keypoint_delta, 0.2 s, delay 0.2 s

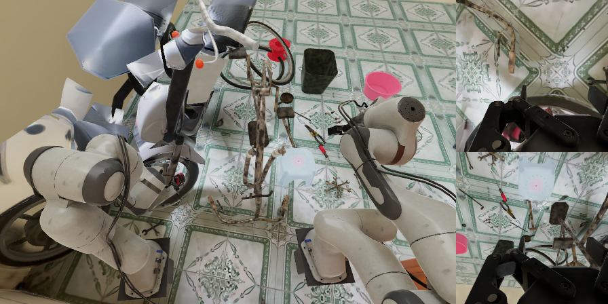R 432 741 543, -4 89 45, -100 -1 -7, 87. L -310 1117 410, 29 96 -4, -82 23 -52, 88. Camera 1434, -2 85 53, 100 2 0

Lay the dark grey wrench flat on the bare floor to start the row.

R500500500504500500496500500 L456608479460488481455528499
